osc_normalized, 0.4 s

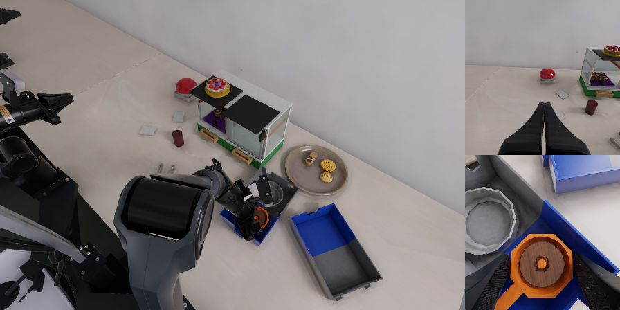R 321 -253 36, 35 -32 -88, -67 -74 0, 78. L 180 313 242, 97 4 -23, 4 -100 -1, 0. Camera 44 -403 698, 48 40 -78, 65 -76 0

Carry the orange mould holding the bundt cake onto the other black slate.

[0.000, 0.000, 0.000, 0.000, 0.000, 0.000, -0.31, 0.000, 0.000, 0.000, 0.000, 0.000, 0.000, 1.00]
